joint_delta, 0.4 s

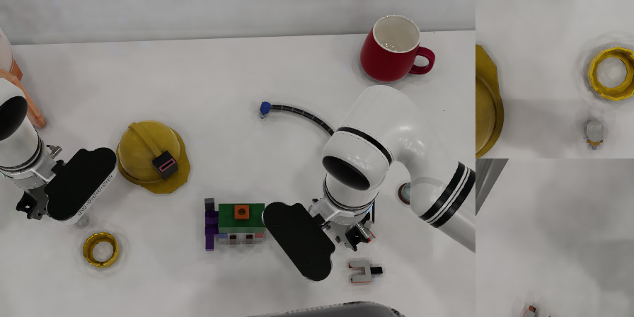R joints 43 115 -115 -78 29 97 289, 313 -152 37, 6 -11 -99, 88 48 0, 18. L joints -63 -86 155 54 -82 -60 92, 406 257 48, 9 11 -99, -75 66 0, 31. Camera 98 21 775, 43 -5 -90, -12 -99 0

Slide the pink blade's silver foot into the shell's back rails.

R508486467515526472519487 L500500500500500500500499
